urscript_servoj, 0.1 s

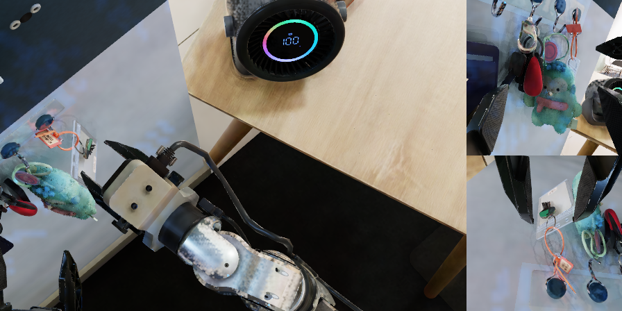R joints -61 -3 -13 -22 14 85 -15, 422 -113 268, 97 5 -22, -5 100 -1, 37. L joints -46 9 7 21 -26 14 -44, 421 15 218, 62 -73 29, -79 -57 24, 80. Camera 243 -118 974, 11 -13 -99, -75 -66 0
servoj([-1.0691, -0.0600, -0.2210, -0.3880, 0.2446, 1.4871, -0.2558]) # right
rq_move(137) # right
servoj([-0.8042, 0.1632, 0.1254, 0.3671, -0.4459, 0.2496, -0.7631]) # left
rq_move(0) # left

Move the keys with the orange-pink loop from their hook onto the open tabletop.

servoj([-1.0808, -0.1063, -0.1927, -0.2152, 0.2476, 1.3274, -0.1930]) # right
rq_move(141) # right
